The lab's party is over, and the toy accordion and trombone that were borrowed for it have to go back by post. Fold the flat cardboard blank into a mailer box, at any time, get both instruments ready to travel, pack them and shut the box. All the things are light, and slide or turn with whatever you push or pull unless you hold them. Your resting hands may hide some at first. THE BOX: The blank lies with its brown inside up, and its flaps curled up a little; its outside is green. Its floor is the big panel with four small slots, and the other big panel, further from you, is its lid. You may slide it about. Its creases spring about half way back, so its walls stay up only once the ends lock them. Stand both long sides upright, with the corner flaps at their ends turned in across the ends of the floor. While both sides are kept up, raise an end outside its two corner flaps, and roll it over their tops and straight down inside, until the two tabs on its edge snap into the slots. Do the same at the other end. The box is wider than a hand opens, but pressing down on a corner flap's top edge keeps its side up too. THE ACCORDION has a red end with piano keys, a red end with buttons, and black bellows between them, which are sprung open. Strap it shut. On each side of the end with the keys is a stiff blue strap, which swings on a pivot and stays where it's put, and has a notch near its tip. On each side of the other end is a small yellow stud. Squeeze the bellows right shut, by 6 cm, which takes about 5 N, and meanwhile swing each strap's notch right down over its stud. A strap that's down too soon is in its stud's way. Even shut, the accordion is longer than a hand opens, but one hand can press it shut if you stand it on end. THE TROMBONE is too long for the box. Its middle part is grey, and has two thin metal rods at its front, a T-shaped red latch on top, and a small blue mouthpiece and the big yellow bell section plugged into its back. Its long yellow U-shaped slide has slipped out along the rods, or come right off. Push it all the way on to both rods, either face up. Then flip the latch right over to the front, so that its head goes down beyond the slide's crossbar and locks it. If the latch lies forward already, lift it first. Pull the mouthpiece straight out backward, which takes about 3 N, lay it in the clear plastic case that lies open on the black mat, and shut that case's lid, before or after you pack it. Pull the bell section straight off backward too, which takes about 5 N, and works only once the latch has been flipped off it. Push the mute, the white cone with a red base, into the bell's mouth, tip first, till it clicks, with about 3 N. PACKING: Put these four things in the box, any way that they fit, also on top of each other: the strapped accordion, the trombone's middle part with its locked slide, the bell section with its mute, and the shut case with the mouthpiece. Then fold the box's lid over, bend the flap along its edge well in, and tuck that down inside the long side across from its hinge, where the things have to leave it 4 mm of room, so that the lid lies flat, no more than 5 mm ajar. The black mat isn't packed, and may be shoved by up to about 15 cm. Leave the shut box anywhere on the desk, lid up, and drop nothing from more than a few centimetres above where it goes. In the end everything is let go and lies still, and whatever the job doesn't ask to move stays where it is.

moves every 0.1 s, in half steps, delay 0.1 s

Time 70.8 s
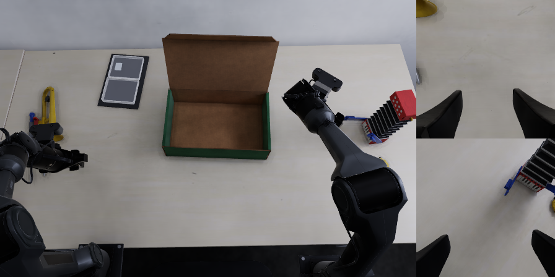C566 R582692357550583525566483427098 L399705319507598518599491507059

R550454501518518491500 L447502451502496500500
R554452501519520489500 L441500449504496502500
R562448501521522487500 L433502442504496502500
R552452499519518489500 L451502451
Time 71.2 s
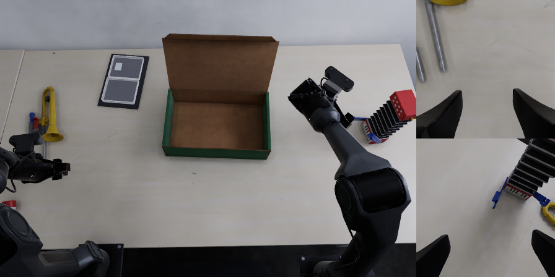C566 R588689357556579525558484420098 L390705315506598521599492510059

R552452497519518489500 L451502451502496502500
R556450495519518487500 L447504449502496502500
R564448494521522487500 L437504443502496502500
R552452495517516489500 L451504455
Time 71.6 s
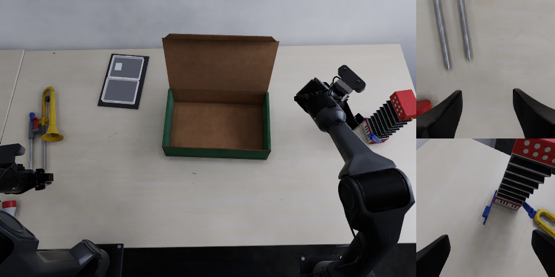C566 R597686357564573524547487413098 L378705307503597524599494512059

R552452493519516487500 L450502457502496502500
R556452491519518487500 L443500453502496504500
R562452491521520485500 L437500449504496504500
R554454491519516487500 L450500459
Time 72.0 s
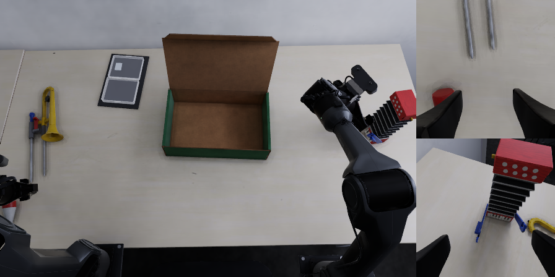C566 R605684356570568522538491408098 L368706301500596527599496514059

R548458491517514487500 L458500462502498502500
R543462490515512489500 L464500466
R539462490515512489500 L468500470500498500500
R536464490514510491500 L474500471
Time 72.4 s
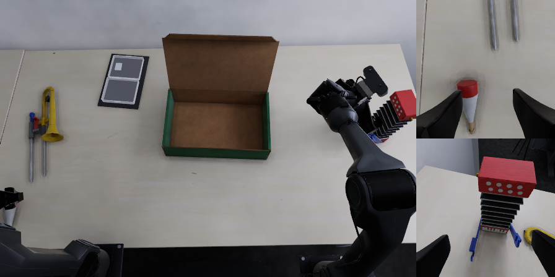C566 R610683355574564521532493406098 L361707297498596528599498515059

R530464492514508491500 L483500475500498500500
R526466493512506491500 L489500477
R524466495510506493500 L491498480
R522466495510506493500 L491498482
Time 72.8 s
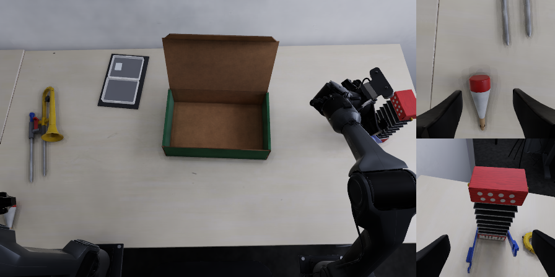C566 R614682355577561520528496404098 L357707294496596529599499516059

R522468495510506493500 L491498482500498498500
R522468495510504493500 L493498480
R518470495510504493500 L497498484
R514470495508502494500 L503498488
